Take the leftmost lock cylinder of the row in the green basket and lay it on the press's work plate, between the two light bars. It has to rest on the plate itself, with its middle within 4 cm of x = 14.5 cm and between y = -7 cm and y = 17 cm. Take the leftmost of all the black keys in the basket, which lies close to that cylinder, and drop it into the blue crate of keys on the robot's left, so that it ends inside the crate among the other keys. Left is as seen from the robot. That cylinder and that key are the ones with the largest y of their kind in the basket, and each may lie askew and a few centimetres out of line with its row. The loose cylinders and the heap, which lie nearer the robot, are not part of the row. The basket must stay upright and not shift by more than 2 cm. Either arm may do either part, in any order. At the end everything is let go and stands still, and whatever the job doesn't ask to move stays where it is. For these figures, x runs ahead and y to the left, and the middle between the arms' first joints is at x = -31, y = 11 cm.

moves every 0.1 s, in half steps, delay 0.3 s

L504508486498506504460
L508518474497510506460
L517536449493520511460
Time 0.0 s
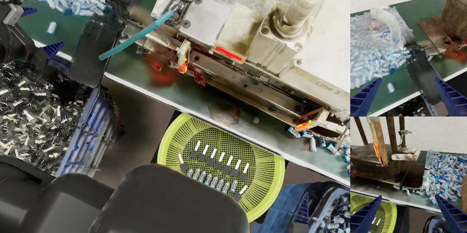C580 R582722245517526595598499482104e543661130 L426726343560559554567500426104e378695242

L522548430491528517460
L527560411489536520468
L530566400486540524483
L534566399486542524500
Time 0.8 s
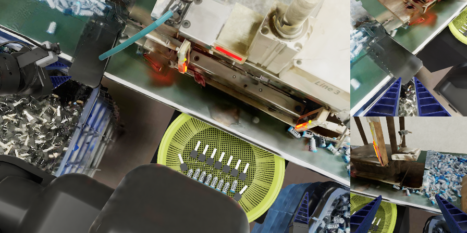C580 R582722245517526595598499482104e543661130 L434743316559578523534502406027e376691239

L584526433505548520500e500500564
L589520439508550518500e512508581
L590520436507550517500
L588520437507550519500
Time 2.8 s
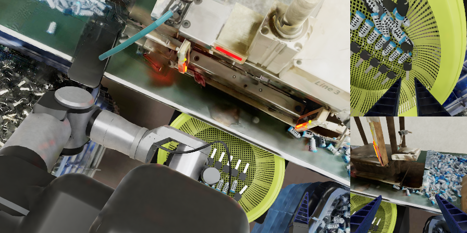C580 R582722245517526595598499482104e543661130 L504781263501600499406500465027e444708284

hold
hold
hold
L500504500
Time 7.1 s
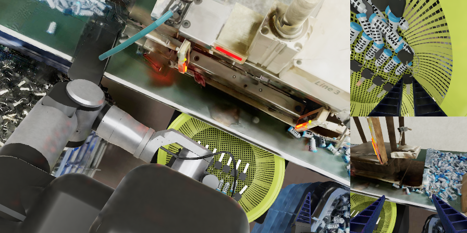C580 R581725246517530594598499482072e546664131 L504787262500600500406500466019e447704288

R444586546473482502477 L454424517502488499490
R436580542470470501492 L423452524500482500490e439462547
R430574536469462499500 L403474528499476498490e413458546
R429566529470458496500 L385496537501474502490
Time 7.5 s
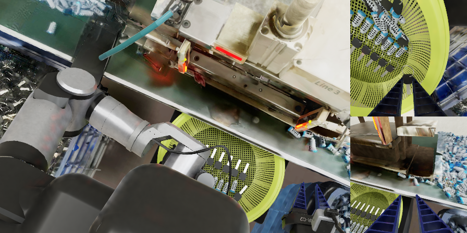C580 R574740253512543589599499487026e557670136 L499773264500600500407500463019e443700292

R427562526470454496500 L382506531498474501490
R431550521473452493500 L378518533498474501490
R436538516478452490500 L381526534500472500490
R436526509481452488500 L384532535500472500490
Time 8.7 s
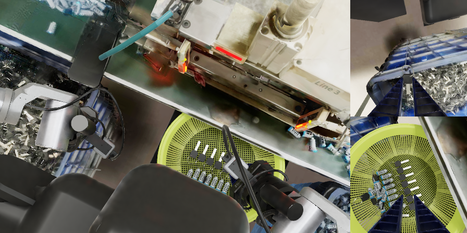C580 R531765262461586534561496579022e597673198 L429783289501600500442501418019e383670289

R461512500495450484500 L406574534501480502490
R472516495499450482500 L420594521499484503490
R478516494505450481500 L428606519499486503490
R482516492508450482500 L442600515499488503490
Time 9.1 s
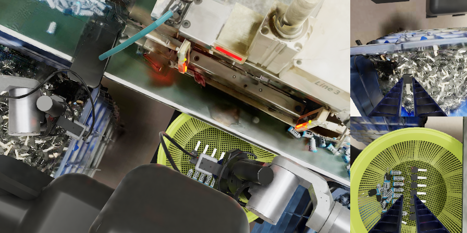C580 R521767261463592514527497596022e594678215 L409795296501600500457501410019e379670284

R482518492506450483500 L445590516500490504490e530572487
R482518492506450483500 L462566515501494502490e527554491
R483518494508450482500 L471546510501494502490
R483518491508450482500 L481522504
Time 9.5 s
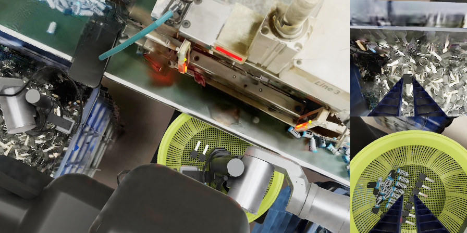C580 R517770260471595506494492600022e589681225 L399813299500600500463500407019e383680283

R483518491506448483500 L496506500
R483518491505448481500
R484518493508450482500 Le508494514
R483516494508450482500 Le509494516
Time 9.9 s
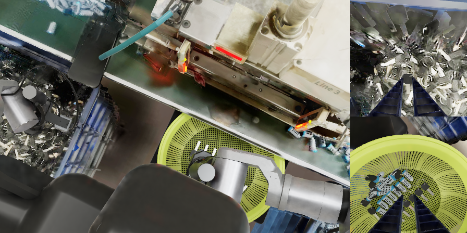C580 R513774258483599502453490588022e580683236 L395821301500600500466500406019e387687282

R484518493508450482500
R485516495507454484500
R489514493505458485500e452490541
R492510498505470488500e461486536
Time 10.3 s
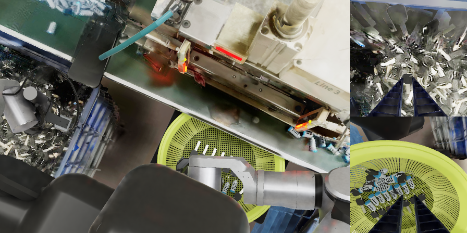C580 R509777257494600503426493567022e573685243 L395821301500600500466500406019e387687283

R496506500504480491500
R500504500501490495500
Le506496510
Le506496510
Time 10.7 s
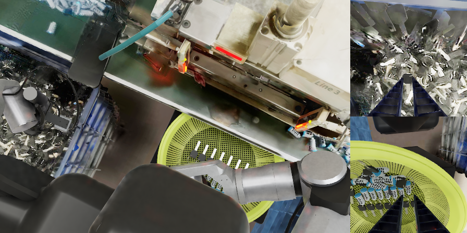C580 R507780256502600506411499546022e565684249 L395821301500600500466500406019e388687284

hold
hold
hold
hold
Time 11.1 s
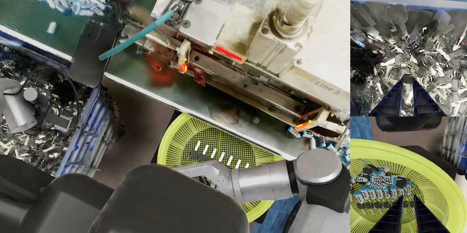C580 R507780256503600507410500544022e563684250 L395821301500600500466500406019e388686285

hold
hold
hold
hold
hold
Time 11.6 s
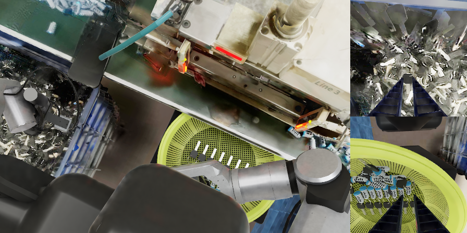C580 R507780256503600507410500543022e563684250 L395821301500600500466500406019e388686285

R501504502 L500500500500500500528
R500506504 L500500500500500500527
R499508503 L500500500500500500522
R499508503 L500500500500500500505
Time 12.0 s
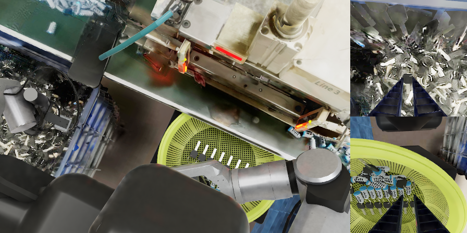C580 R507780256503600507410500543022e563684250 L395821301500600500466500406023e388686285

R498506501e495492507
R498506501e494490510
R500506504
R500508504
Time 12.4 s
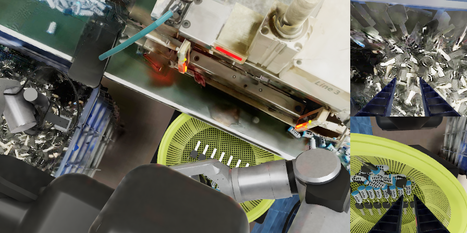C580 R507782256503600507410500543022e563684250 L395821301500600500466500406045e388686285

R499508505
R499506503
R500506500 L500498500
R497508499 L500494500
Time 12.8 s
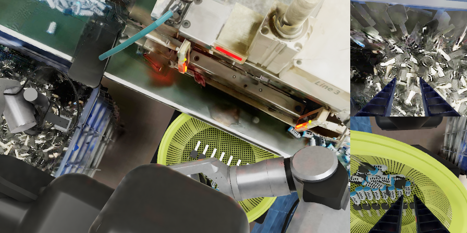C580 R507783258503600507410500543022e562683251 L395821301500600500466500406045e388686285

R497510499 L500492500
R498510501 L500494500
R500506500 L500496500
R497506499 L500494500
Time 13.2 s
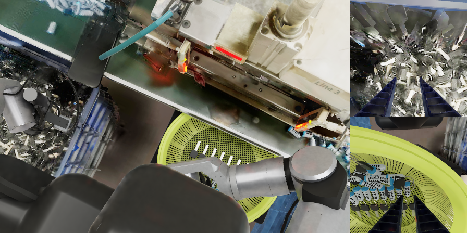C580 R507784258504600507410500543022e562684251 L395821301500600500466500406045e388686285

R497508499 L500492500
R499510498 L500492500
R499508498 L499492498
R498506497 L499494498
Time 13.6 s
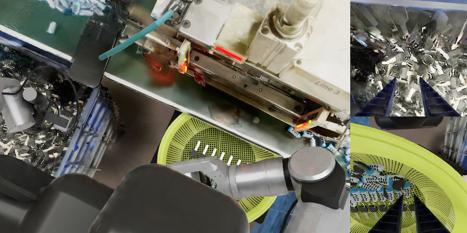C580 R507786258503600507410500543022e561684251 L395819301500600500466500406045e387684285

R497506499 L499494498
R497506499 L499492498
R499506498 L497490499
R498506497 L499492498
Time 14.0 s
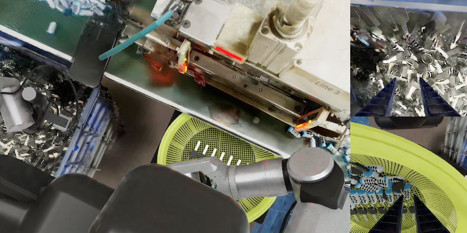C580 R507787258504600507410500543022e561685251 L395818301500600500466500406045e386683285

R499504498 L499494498
R497504499 L501494497
R497504499 L500492500
R498506497 L500492500
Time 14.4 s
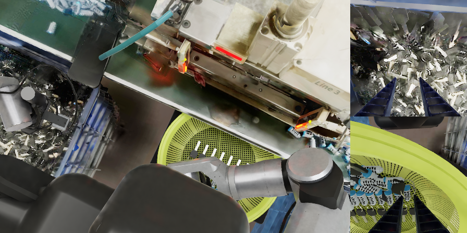C580 R507788258504600507410500543022e561686251 L395816301500600500466500406045e386682285

R499506498 L500492500
R499504498 L500494500
R497502499 L500494500
R496504498 L499492498
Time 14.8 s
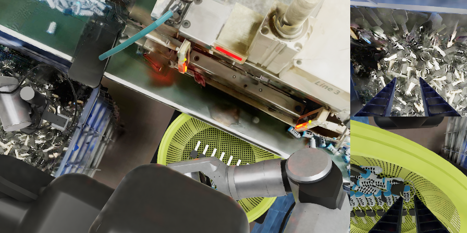C580 R507788259504600507410500543022e561686251 L395815301500600500466500406045e385680285

R496504498 L499490498
L499490498
L500494500
R499502498501498502479 L500494500
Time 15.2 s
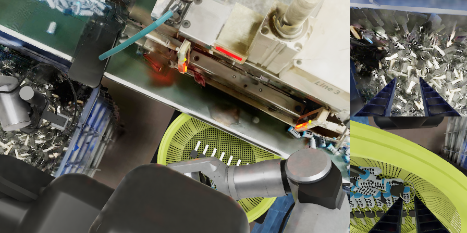C580 R507789258503600507410500543022e561686250 L395813301500600500466500406045e384679285

R500502500500498500479 L500492500
R502500499498500501490 L500494500
R501500497500500500490
R502500499500500500490
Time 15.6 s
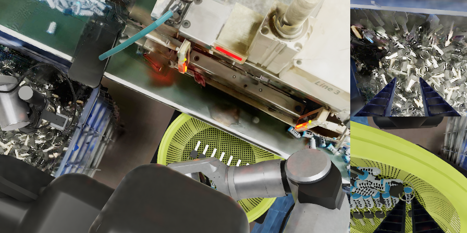C580 R507789259503600507410499543012e561686250 L395812301500600500466500406045e383678285

hold
hold
hold
hold
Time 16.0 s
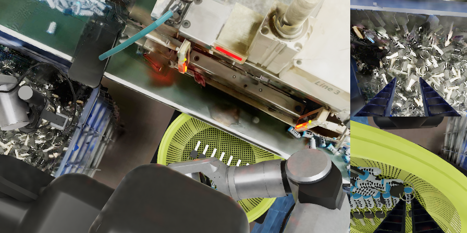C580 R507789258503600507410500543012e561686250 L395811301500600500466500406045e383677285

R501484502 L500490500
R502468503 L500480500
R509436516503500498490 L500464500
R516416520506502499490 L502452499
R530398531510502497490 L502444499
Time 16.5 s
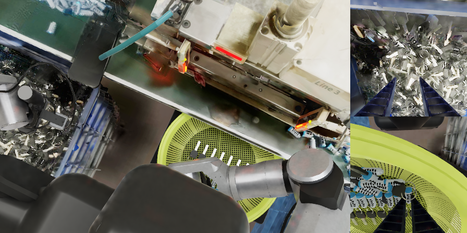C580 R507788258503600506410500543012e562685251 L395810301499600500466500406045e382676285

R542392533513502495490 L506444499
R551392544519504493490 L505458501
R558396548520506491490e533412502 L506472503
R557396555522506490490e524410502 L504486500
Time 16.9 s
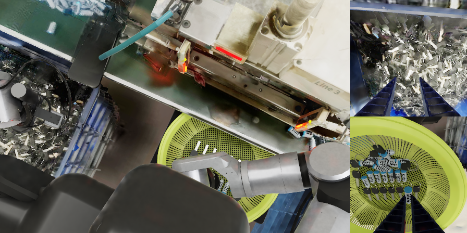C580 R513770262506599510411501545012e567674253 L394800300499600500466499406045e379668285

R554394561524506489490 L504496502
R550396563524508486490
R546396568526508485490
R544400572526508485490
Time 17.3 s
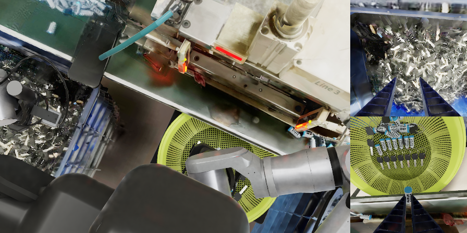C580 R527747273515596525413500550011e574656253 L395795300500600500466500406045e378662285

R545402573526508485490e498420492
R547420581524506486490e497430490
R550436591524504486490
R549468592521504488490
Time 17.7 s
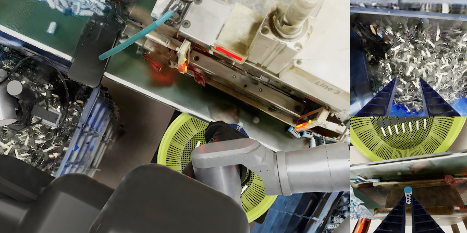C580 R535729285525589538416501554011e576644252 L395795301499600500466500406045e378662285

R545490590517502490490
R537508571509502492490e491496505
R529516555506502494490e489496509
R518510538
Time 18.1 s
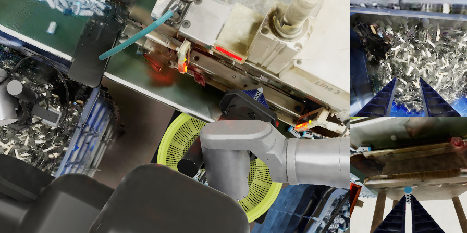C580 R545719303534579550417500556011e575636250 L395795301500600500466500406045e378663285

R511508524
R504504511
R502502503
hold
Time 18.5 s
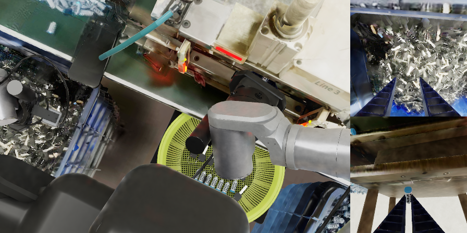C580 R550721313537576553418500557011e574636251 L395795301500600500466500406045e378663285

hold
R498502501
R498506501
R500510500
R500508500
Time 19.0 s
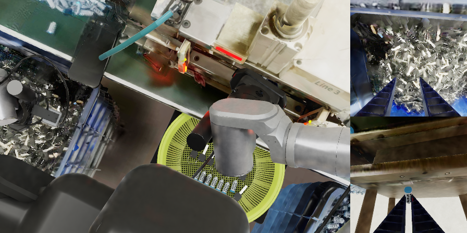C580 R550722314537576553418500557011e574637252 L395795301500600500466500406045e378663285

R500506500
R499504503e495492503
R500506500e495492503
R498506501
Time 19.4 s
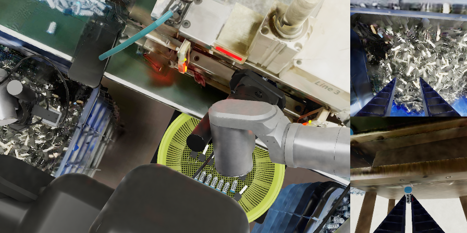C580 R550723314537576553418500557011e574638252 L395795301500600500466500406045e378663285

R500500500
hold
hold
hold
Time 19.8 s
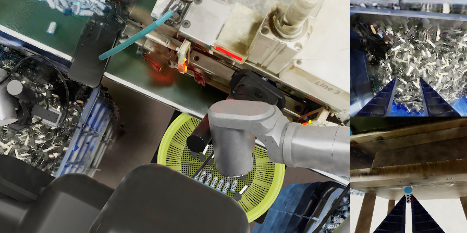C580 R550724314537576553418500557012e573637252 L395795301500600500466500406045e378663285

hold
R500498500500500500524
R500498500500500500524
R500498500500500500519
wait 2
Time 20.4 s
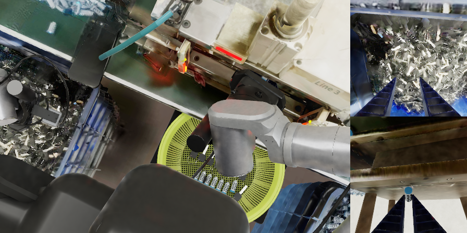C580 R550724314537576553418500557023e573637252 L395795301500600500466500406045e378663285

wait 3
R499500498
R492490479
R487482461
R478472441
R474464427
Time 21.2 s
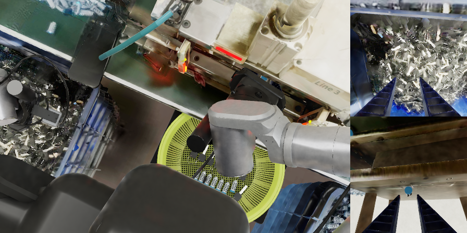C580 R550723313537576553418500557034e573636252 L395795301500600500466500406045e378663285

R477470440
R483480459
R493490481
R497496495
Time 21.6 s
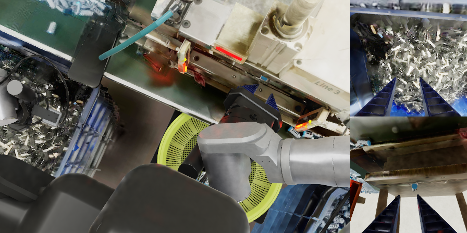C580 R546717299537576553418500557034e573633251 L395795301500600500466500406045e378663285

hold
hold
hold
hold
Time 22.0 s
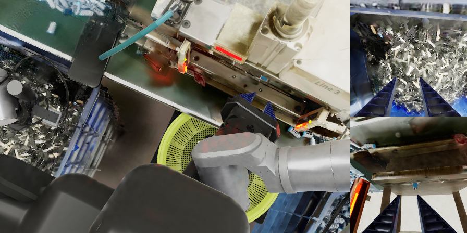C580 R545716297537576553418500557034e572631251 L395795301500600500466500406045e378663285

hold
hold
hold
hold
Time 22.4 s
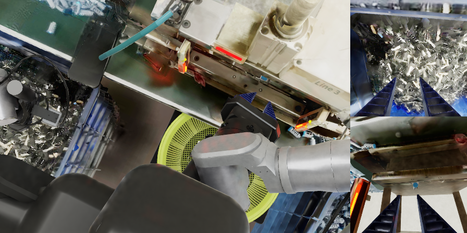C580 R545716297537576553418500557034e572631251 L395795301500600500466500406045e378663285

hold
hold
hold
hold
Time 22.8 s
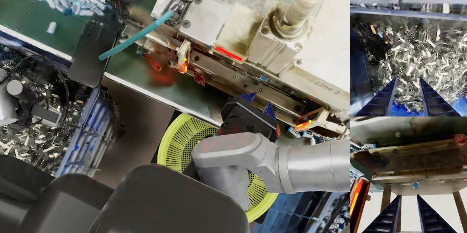C580 R545716297537576553418500557034e572631251 L395795301500600500466500406045e378663285

hold
hold
hold
hold
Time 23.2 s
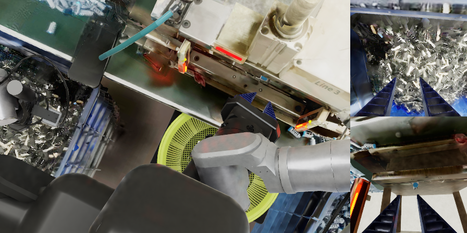C580 R545716297537576553418500557034e572631251 L395795301500600500466500406045e378663285

done
